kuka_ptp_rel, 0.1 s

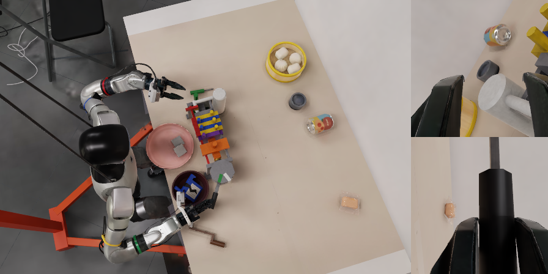R joints 18 -42 -3 -30 -48 -7 -1, 283 -181 125, 96 29 -1, 1 -1 100, 18. L joints 22 55 40 -35 -23 -3 -32, 267 205 228, 86 -50 -9, -38 -52 -76, 31. Camera 224 -340 1413, 7 29 -95, 97 -24 0

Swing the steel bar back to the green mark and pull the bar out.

R: PTP_REL {A1 2.50, A2 -1.61, A3 -2.45, A4 1.72, A5 1.81, A6 -2.74, A7 -2.38}
R: GRIP(0.0)
L: PTP_REL {A1 -1.82, A2 2.77, A3 0.85, A4 -1.79, A5 -7.56, A6 8.63, A7 3.37}
L: GRIP(30.4)
